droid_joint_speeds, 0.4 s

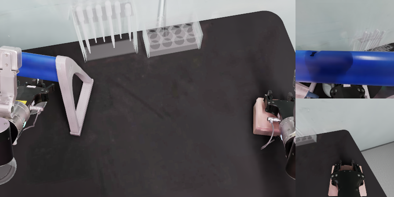R joints 6 26 1 -91 37 40 -20, 551 -409 61, 79 -22 -58, -26 -96 1, 44. L joints -37 28 32 -76 -45 42 8, 657 200 115, 78 -20 -59, -25 -97 0, 7. Camera 178 -4 1002, 41 -6 -91, -15 -99 0

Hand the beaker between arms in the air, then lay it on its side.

[0.02, 0.05, 0.08, -0.28, 0.10, 0.34, -0.07, 0.38, 0.15, 0.10, -0.12, -0.33, -0.10, 0.15, 0.13, 1.00]
